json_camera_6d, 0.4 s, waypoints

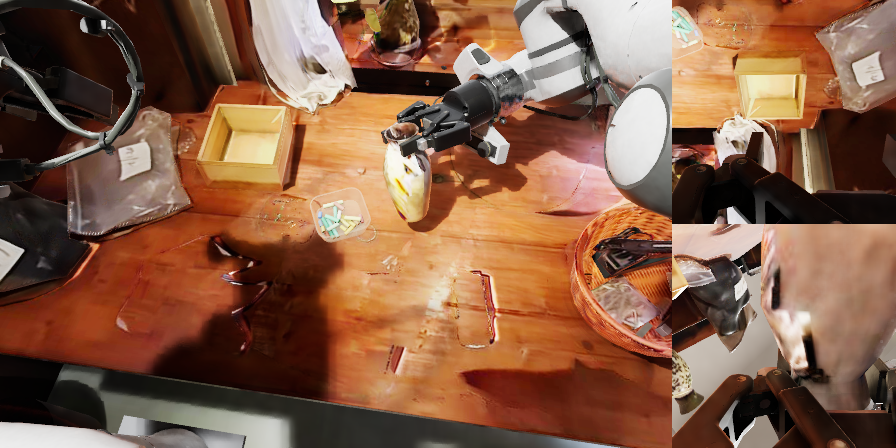R 98 -132 671, -87 46 -16, 40 50 -77, 55. L -281 -118 445, 9 2 100, -99 -10 10, 89. Camera 705, -5 -49 -87
{"right": {"position": [0.098, -0.132, 0.671], "rotation": [0.276, 0.735, 0.619, 0.399, 0.499, -0.769], "gripper": 0.055}, "left": {"position": [-0.281, -0.118, 0.445], "rotation": [-0.098, 0.995, -0.013, -0.991, -0.096, 0.096], "gripper": 0.089}}

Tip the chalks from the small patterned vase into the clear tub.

{"right": {"position": [0.116, -0.119, 0.687], "rotation": [0.082, 0.499, 0.863, 0.463, 0.747, -0.476], "gripper": 0.015}, "left": {"position": [-0.281, -0.118, 0.445], "rotation": [-0.098, 0.995, -0.013, -0.991, -0.096, 0.096], "gripper": 0.089}}
